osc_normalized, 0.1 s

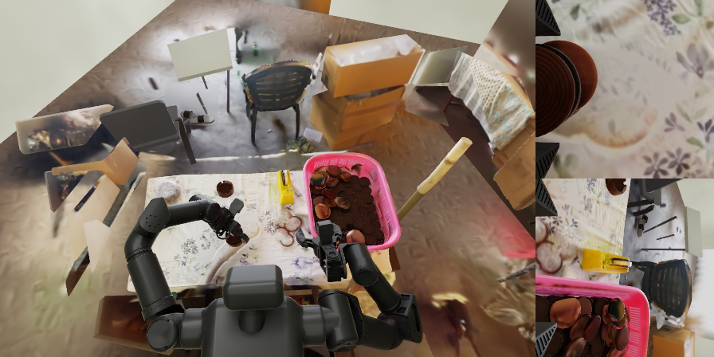R 375 -234 281, 82 11 -57, 15 -99 2, 108. L 459 96 26, 11 -9 -99, -59 -80 0, 108. Camera -130 -41 1348, 57 -2 -82, -4 -100 -1

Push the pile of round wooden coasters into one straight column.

[0.000, 0.000, 0.000, 0.000, 0.000, 0.000, -1.00, -0.010, 0.001, -0.004, 0.014, -0.001, -0.117, -1.00]
